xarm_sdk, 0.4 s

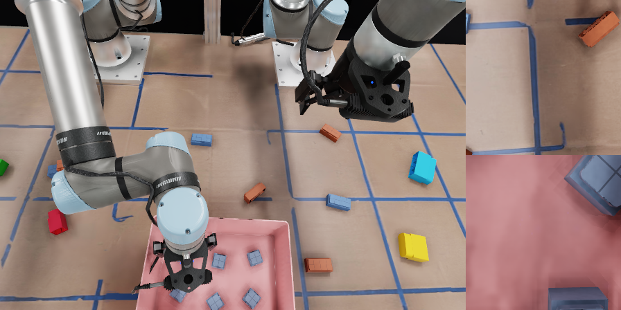R 695 -52 17, 1 -7 -100, 14 -99 7, 62. L 487 230 315, -15 -6 -99, -4 -100 6, 88. Camera 812 19 714, -49 6 -87, 2 100 6
right.set_servo_cartesian([694.7, -51.6, 17.3, 175.8, 0.3, 8.3])
right.set_gripper_position(603)
left.set_servo_cartesian([487.5, 229.6, 314.6, 176.4, 8.4, -2.9])
left.set_gripper_position(850)

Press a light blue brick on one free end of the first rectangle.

right.set_servo_cartesian([694.6, -51.6, 17.2, 175.8, 0.3, 8.3])
right.set_gripper_position(215)
left.set_servo_cartesian([487.5, 229.6, 314.7, 176.4, 8.4, -2.9])
